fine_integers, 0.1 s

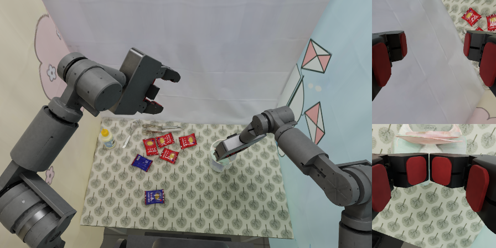R 499 -161 176, 19 7 -98, 45 -89 3, 2. L 574 116 535, 50 -29 -82, -65 50 -57, 106. Camera 37 11 1261, 49 3 -87, 6 -100 0
49866,-16057,17592,-30205,-7188,-3172,176,57362,11555,53478,-12348,24167,-7200,10600

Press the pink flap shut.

50993,-15445,17315,-30262,-7128,-3157,0,57191,11147,53613,-12334,24192,-7268,10600
